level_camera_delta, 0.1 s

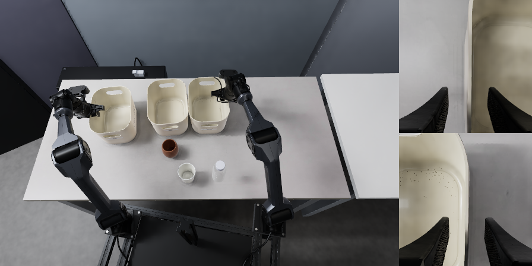R 113 925 665, -8 93 35, 100 7 3, 36. L -499 925 581, 4 95 30, 99 -8 11, 38. Camera 1045, -1 89 46, 100 2 0

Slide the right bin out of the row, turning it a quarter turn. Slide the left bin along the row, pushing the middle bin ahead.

R499502500500499501499 L500502501500499501499
